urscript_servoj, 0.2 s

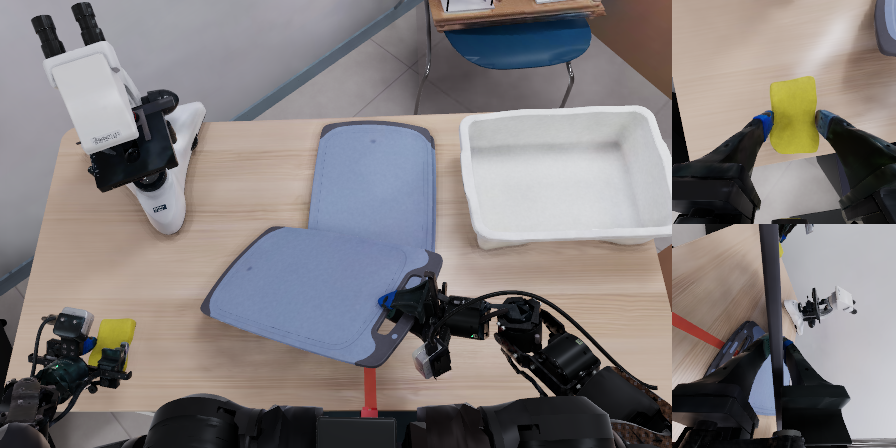R joints 3 48 -40 94 -47 2 39, 219 -26 180, 25 92 -31, 42 19 89, 8. L joints 28 -69 13 56 -58 -32 -5, 187 435 87, 58 -11 -81, -18 -98 1, 51. Camera -3 1 994, 40 5 -91, -1 -100 -6
servoj([0.0547, 0.8368, -0.6965, 1.6381, -0.8172, 0.0418, 0.6751]) # right
rq_move(233) # right
servoj([0.4965, -1.2104, 0.2292, 0.9852, -1.0117, -0.5663, -0.0910]) # left
rq_move(115) # left

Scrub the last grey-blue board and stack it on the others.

servoj([0.0341, 0.8839, -0.6647, 1.7206, -0.6710, 0.2213, 0.6336]) # right
rq_move(255) # right
servoj([0.4763, -1.2360, 0.2955, 0.9852, -1.0448, -0.5538, -0.1156]) # left
rq_move(228) # left
